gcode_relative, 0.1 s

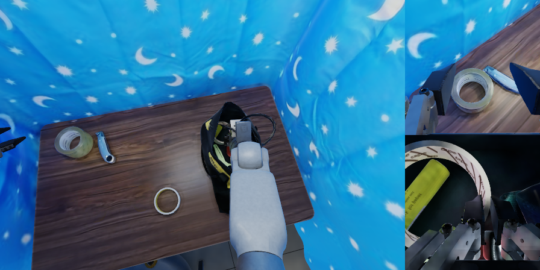R 741 -368 20, 55 5 -83, 14 -99 4, 10. L 590 272 267, 72 -31 -62, -39 -92 0, 60. Camera 454 -267 758, 34 3 -94, 9 -100 0

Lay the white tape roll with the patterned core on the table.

T1 G91 G1 X-1.5 Y-0.3 Z5.2 A-0.5 B-0.2 C-0.5 S0.0
T2 G91 G1 X0.0 Y0.0 Z0.0 A0.0 B0.0 C0.0 S59.9
